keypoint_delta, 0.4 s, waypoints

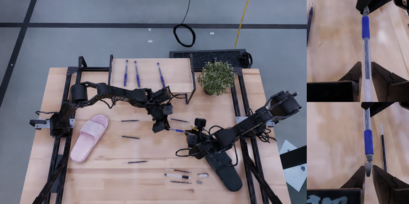R 172 1008 288, -54 68 50, 16 -50 85, 7. L 79 1002 310, 55 67 -49, -17 -49 -86, 9. Camera 1051, 1 91 41, 100 -1 0

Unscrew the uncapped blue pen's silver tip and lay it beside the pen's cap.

R516498508508513485505524474 L499497494503514521500502507
